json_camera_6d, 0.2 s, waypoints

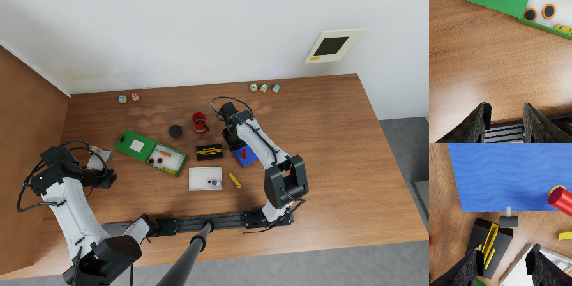R 81 4 825, -2 32 95, 44 86 -28, 48. L -395 128 682, 2 15 99, 99 11 -4, 35. Camera 896, -1 -34 -94
{"right": {"position": [0.081, 0.004, 0.825], "rotation": [0.899, -0.408, 0.160, 0.438, 0.855, -0.277], "gripper": 0.048}, "left": {"position": [-0.395, 0.128, 0.682], "rotation": [0.117, -0.982, 0.148, 0.993, 0.112, -0.041], "gripper": 0.035}}

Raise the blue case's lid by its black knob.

{"right": {"position": [0.081, 0.016, 0.852], "rotation": [0.896, -0.416, 0.157, 0.445, 0.845, -0.298], "gripper": 0.048}, "left": {"position": [-0.394, 0.127, 0.682], "rotation": [0.125, -0.982, 0.143, 0.992, 0.119, -0.048], "gripper": 0.036}}
